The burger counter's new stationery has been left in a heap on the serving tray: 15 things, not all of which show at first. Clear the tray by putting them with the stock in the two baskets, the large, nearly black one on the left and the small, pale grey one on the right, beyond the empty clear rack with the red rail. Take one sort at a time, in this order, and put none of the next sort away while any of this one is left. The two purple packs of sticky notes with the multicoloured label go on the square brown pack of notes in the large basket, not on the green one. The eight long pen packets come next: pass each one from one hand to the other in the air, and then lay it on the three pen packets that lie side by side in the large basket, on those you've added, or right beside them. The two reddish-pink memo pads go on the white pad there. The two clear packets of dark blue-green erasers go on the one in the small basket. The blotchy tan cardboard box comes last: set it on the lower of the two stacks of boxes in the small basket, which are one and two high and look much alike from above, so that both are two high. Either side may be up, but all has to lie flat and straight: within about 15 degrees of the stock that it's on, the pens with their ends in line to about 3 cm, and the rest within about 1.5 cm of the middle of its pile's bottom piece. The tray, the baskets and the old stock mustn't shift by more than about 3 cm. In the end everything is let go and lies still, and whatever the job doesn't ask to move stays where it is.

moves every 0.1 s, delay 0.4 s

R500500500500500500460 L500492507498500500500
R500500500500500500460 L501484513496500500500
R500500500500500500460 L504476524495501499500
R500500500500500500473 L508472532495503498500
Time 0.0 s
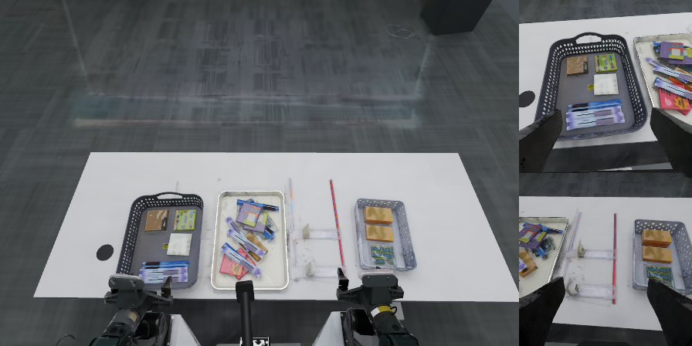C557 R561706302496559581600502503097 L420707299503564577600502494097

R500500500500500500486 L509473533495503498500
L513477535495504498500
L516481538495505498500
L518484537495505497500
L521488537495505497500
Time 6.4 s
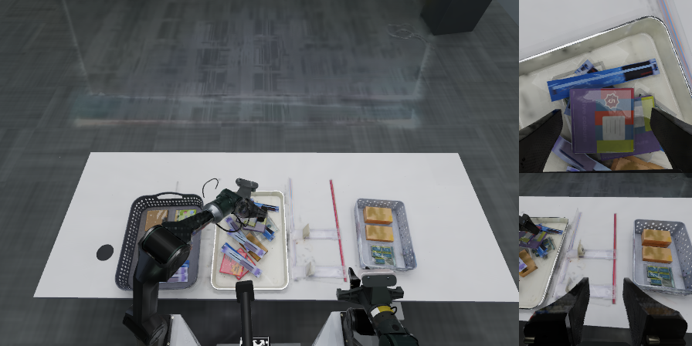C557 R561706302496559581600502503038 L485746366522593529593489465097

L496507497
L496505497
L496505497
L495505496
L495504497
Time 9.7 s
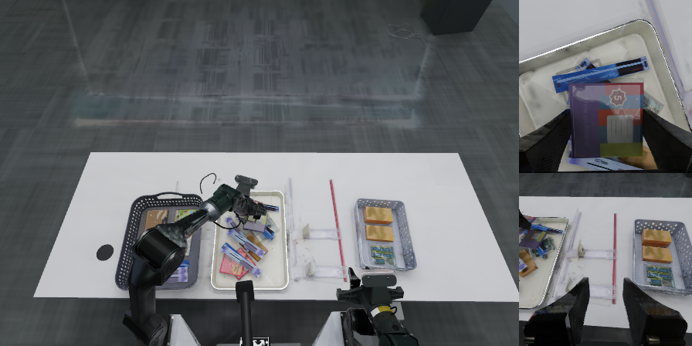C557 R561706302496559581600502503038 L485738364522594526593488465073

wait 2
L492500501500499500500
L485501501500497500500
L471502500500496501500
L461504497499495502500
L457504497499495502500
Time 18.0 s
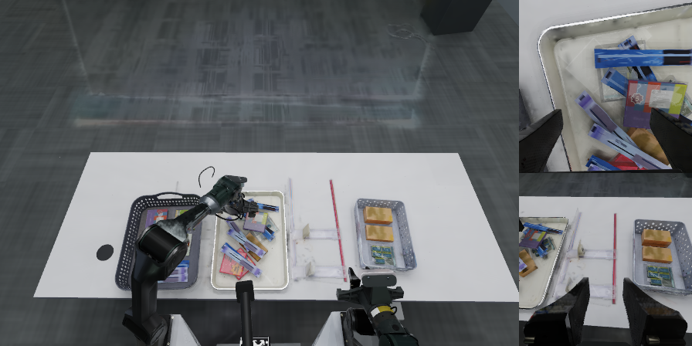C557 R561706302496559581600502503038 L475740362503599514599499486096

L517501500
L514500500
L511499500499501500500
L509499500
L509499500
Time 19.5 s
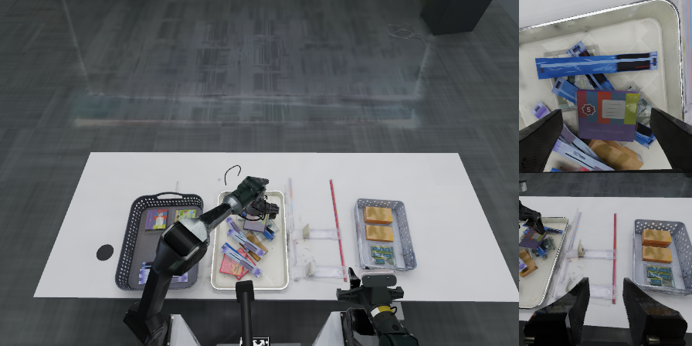C557 R561706302496559581600502503038 L491743362504599511598498483096

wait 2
L499501496503502496500
L498502493507503491500
L498508493507503491500
L501509497507502491500
L502510499505501493500
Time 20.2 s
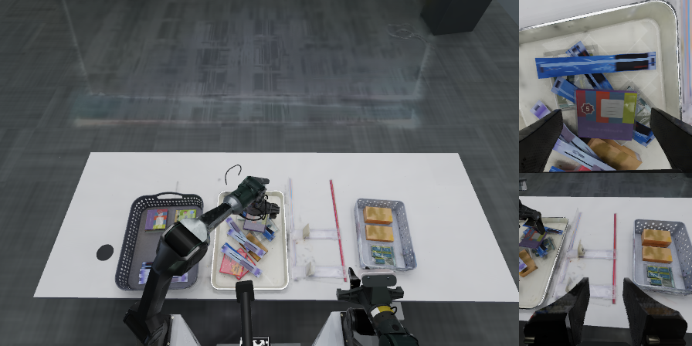C557 R561706302496559581600502503038 L491743362503599511599498483096

L501508499504501495500
L501506500503501496500
L500505501502501497500
L500505502
L500506501
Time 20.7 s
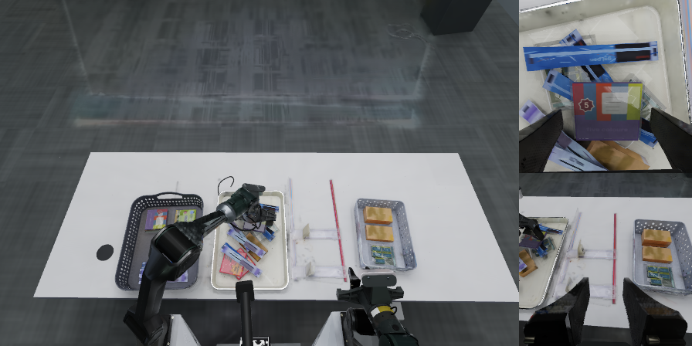C557 R561706302496559581600502503038 L490748359512598517598492480096

L500507501
L499506500
L498505500
L498504500
L498504500
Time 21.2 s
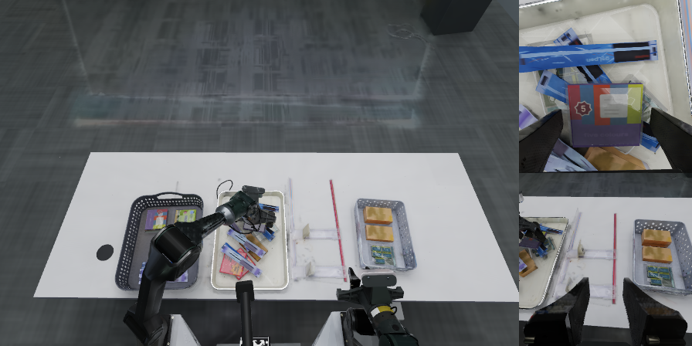C557 R561706302496559581600502503038 L490750359514597519597490479096

L498504500
L498504500
L499503499
hold
hold
hold
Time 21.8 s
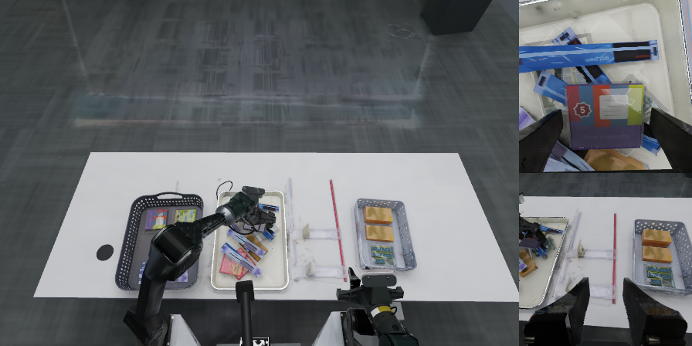C557 R561706302496559581600502503038 L490750359515597519597490479096

hold
L499499501500499500475
L498499502500499500475
L498499502500499500487
L498499501500500500494
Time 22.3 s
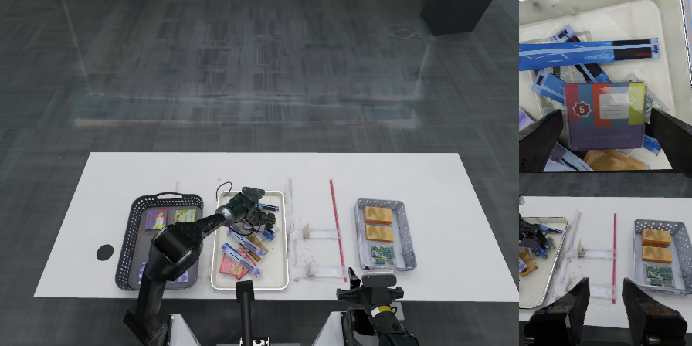C557 R561706302496559581600502503038 L490751358515597519597489478096

L499486500500500500494
L500474500500500501494
L500463500500500501504
L501455502
L501465502
L501478502
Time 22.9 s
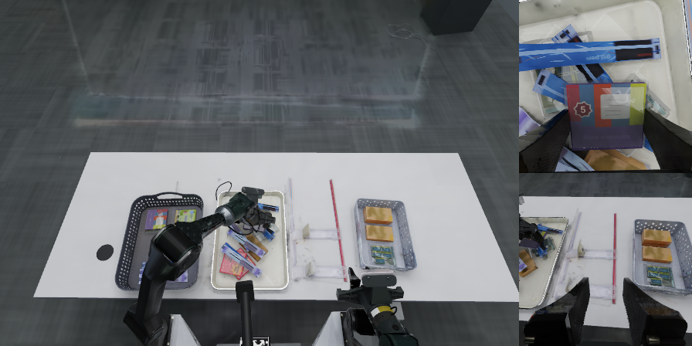C557 R561706302496559581600502503038 L490751358515597518597489479078

L500488502
L500491502
L501492502
L500494502
L500497501
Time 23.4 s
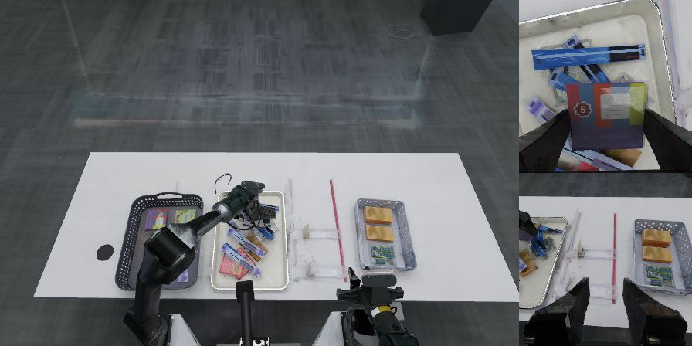C557 R561706302496559581600502503038 L490741358514598517597490479078

hold
hold
hold
R500494508497500500500 L495500500500502500500
R501488516493500500500 L491500501500504500500
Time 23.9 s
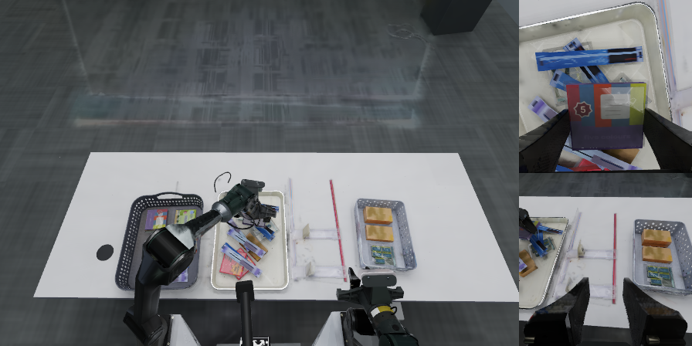C557 R561706302496559581600502503038 L490739358514597518597489479078

R496484526491496500500 L476499501500509501500
R491482533490492500500 L464500500500514502500
R490486528492492499500 L468502499500513502500
R485490528493490498500 L468501499500514501500
R481493529493488498500 L466501499500515501500
R480494527494488498500 L468501499500514501500
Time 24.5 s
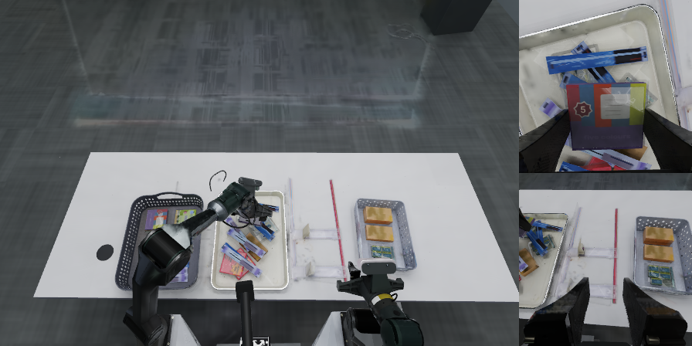C557 R561704307494566575600503505038 L485737359514597518596491473078

R477496528494489497500 L466502500500515501500
R475500530493489496500 L464502499500516501500
R475501528494490496500 L467503498500515501500
R472504526495489496500 L466504497500515501500
R469506526495489496500 L465504496499515502500
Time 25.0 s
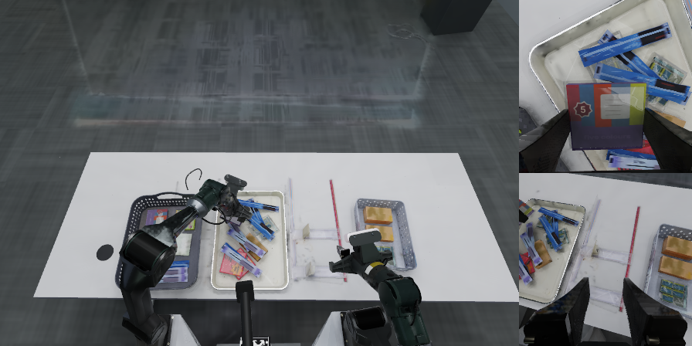C557 R554701317483575564598503522038 L471736360515598515589494455078

R469507524495490496500 L466504496499515502500
R467510522495490496500 L465505496498515502500
R465512520495489496500 L464505495498516501500
R467513518496490496500 L466505495498515501500
R466514516497490496500 L466505495498515501500
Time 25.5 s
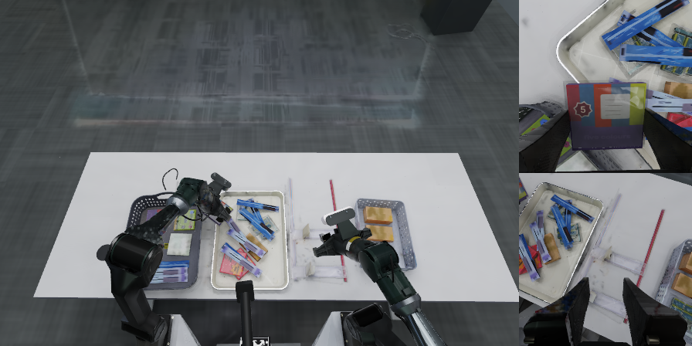C557 R542703327479583552593501537038 L456735361516598514578496437077

R464518514496490495500 L465505495498516501500
R466516513497491496500 L467506494498515501500
R465518510497491496500 L466506495498515501500
R464520508498491496500 L466507495498516501500
R466519507498491496500 L468507495498515501500
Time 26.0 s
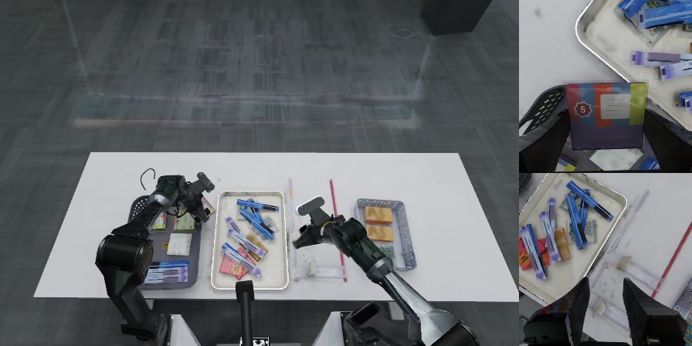C557 R528710334477589540586499551038 L441735363515598511563499422077

R466520505498491496500 L467508496498515500500
R465522502498491496500 L465508498498516500500
R467522501498491496500 L467507498498515501500
R467523499498491496500 L467507498498516501500
R469523498498492496500 L468507498498515501500
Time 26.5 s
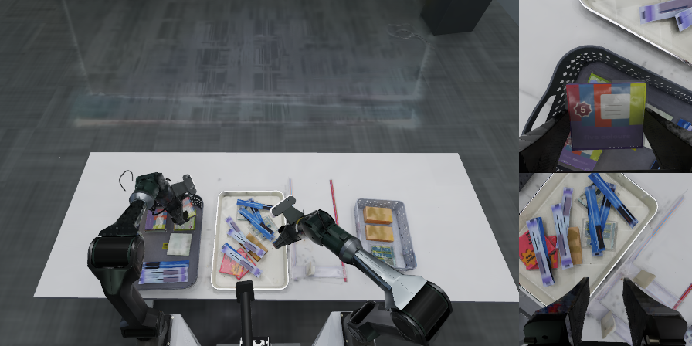C557 R514719336478592531578497562038 L425735362514599508545501411077

R471522497499492497500 L469507498497515501500
R479515499500495498500 L478507497497511500500
R482511499500496498500 L482507497497509500500
R483509499501496499500 L484507496498508500500
R484508499501496499500 L484507496498508500500
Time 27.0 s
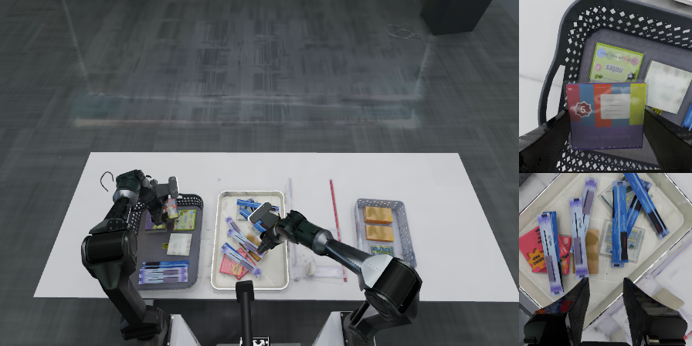C557 R501729335480595524569496572038 L411736363514599506527502404077

R486507499501497499500 L486507496498507500500
R488506500501497499500 L489507497497506499500
R490505500 L491507497497505499500
R490505500500498500500 L492507497497504499500
R490504500500498500500 L492507496497504499500
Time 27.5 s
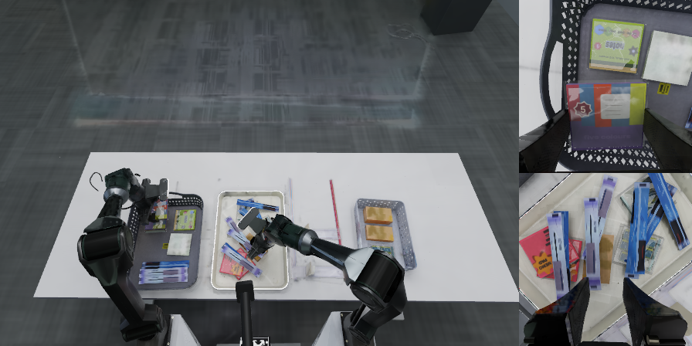C557 R495734333481596522564495576038 L403736363513599504515503401077

R490504501 L492507496498504499500
R492503500501498500500 L494507496498504499500
R495502501 L497506497498502499500
R497501502 L500506497497501499500
R498500502 L501506497497501499500
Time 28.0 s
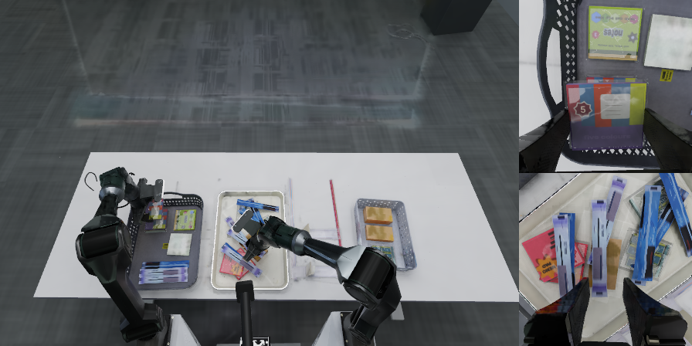C557 R491736332482596521562494578038 L399736364512599503509502400077

R498500502 L501507496497501499500
R498501502 L501507496497501498500
R498500502 L502506497
L501503498
hold
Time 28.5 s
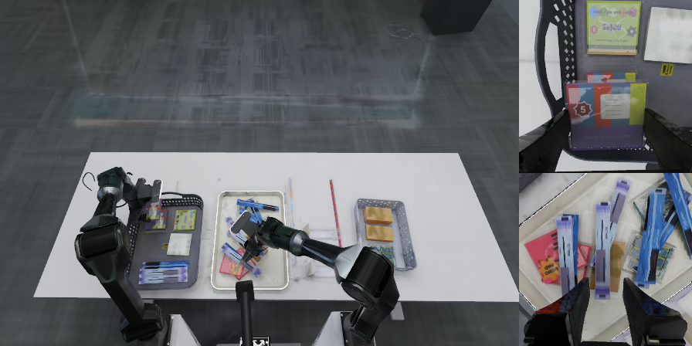C557 R490737332481596521561494579038 L397736363512599503507502400077

hold
hold
hold
hold
R500511499 L502511500
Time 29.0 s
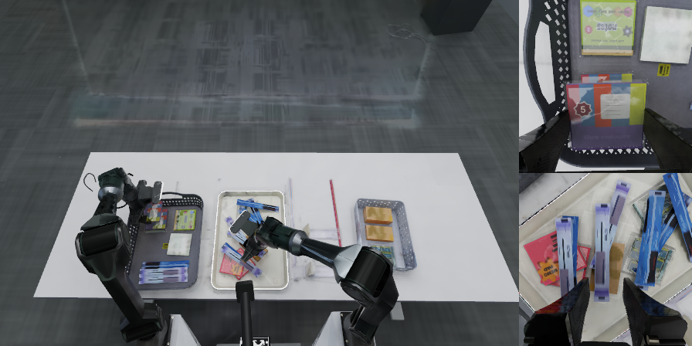C557 R489737333481596522561494579038 L397738362513599500506499400077

R500519498 L503519500
R501525497 L503524500
R503520497 L503519500
R503517497 L503517500
R503515497 L503515500
R503515497 L503515499
R504514496 L503514499
R504513496 L504513499
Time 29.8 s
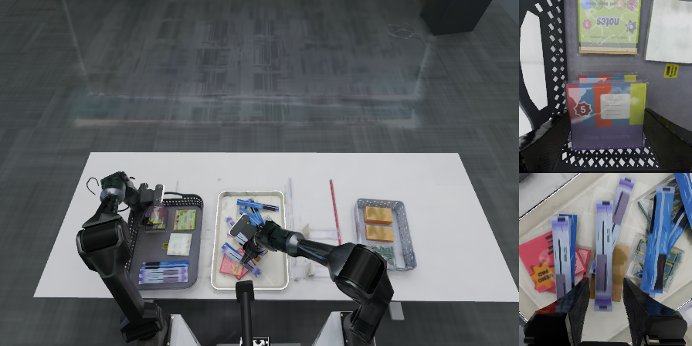C557 R489743333481595522561494579038 L397744363513599500507499400077

R503513496 L503512499
R503513497 L503512499
R504511497 L503511499
R504508497 L504508499
R504506497 L504505499
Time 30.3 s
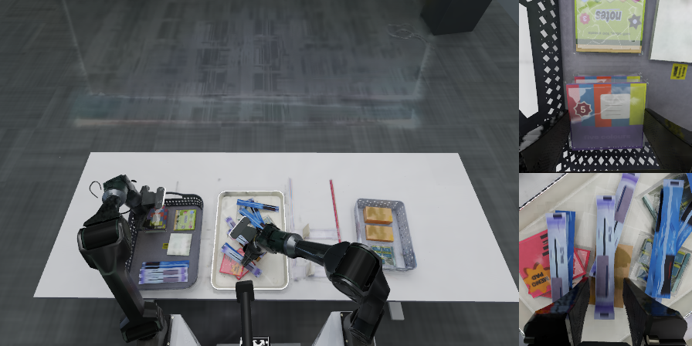C557 R488747332480595523561494579038 L397748362513599500507499400077

R504504497 L504504499
R505504497 L504503499
R505504497 L504503499
R505504497 L503503499
R504503497 L502502499
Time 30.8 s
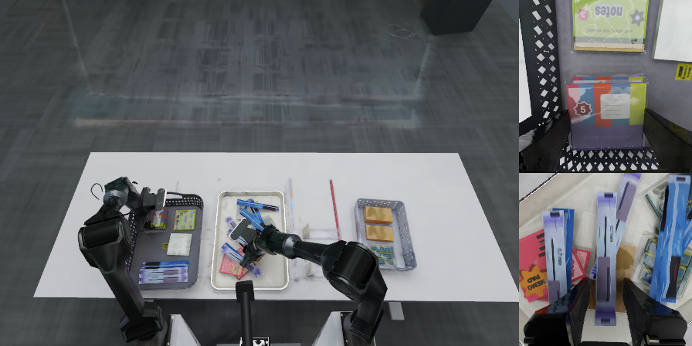C557 R488749332480595523561494579038 L397750362513599501507500400077

R502501498
hold
hold
hold
R500499500501499500471 L500499500500500500514
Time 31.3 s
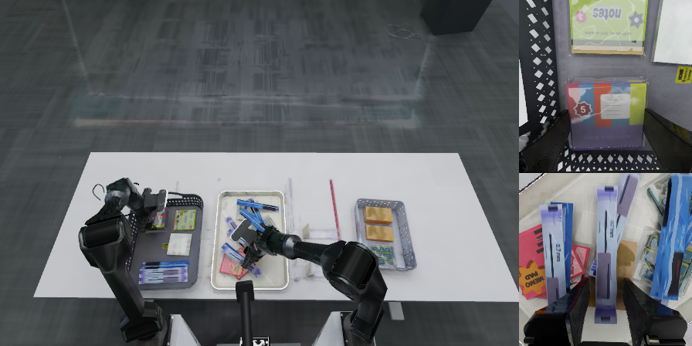C557 R489750332481596522561494579038 L398751362513599500507499400077

R500498500501499500471 L500499500500500500510
R500498500500500500484 L500498500
R500497500500500500491
R499495500500500501491 L499488500
R498493499500500501491 L500477499
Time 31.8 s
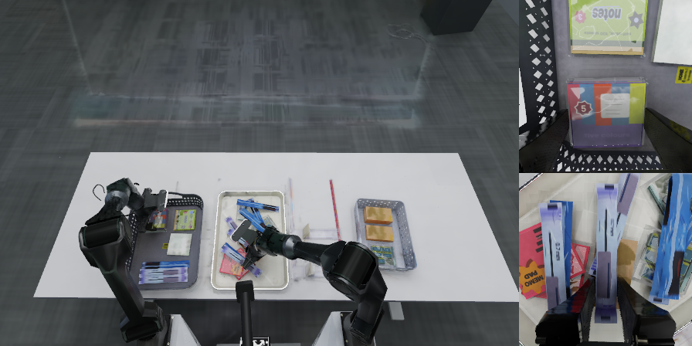C557 R489750331482596522560493579022 L398751362513599500507499400085

R497491498 L505473497499493500500
R497491497 L510473495498486501500
R496490498 L515481493497480502500
R495489499 L517487491497477502500
R495488499 L518492488496476502500
R495488499500501502490 L517493488496475502500
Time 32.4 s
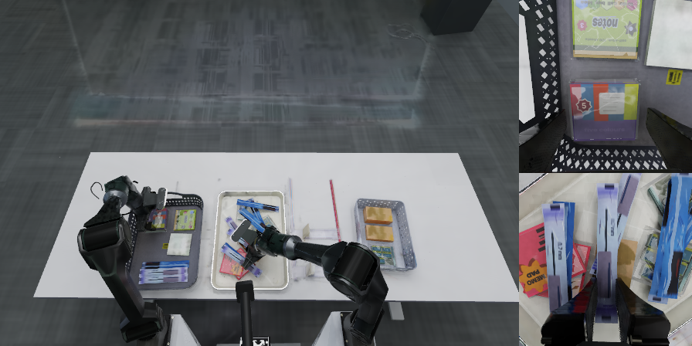C557 R489749331481596522560493580019 L399746361514599501510499401088

R495488499 L517493490497475502500
R495488499 L517493490497475502500
R494488499 L517493490497475503500
R494488498500500502490 L516492491497475503500
R494489498 L516492491498475503500
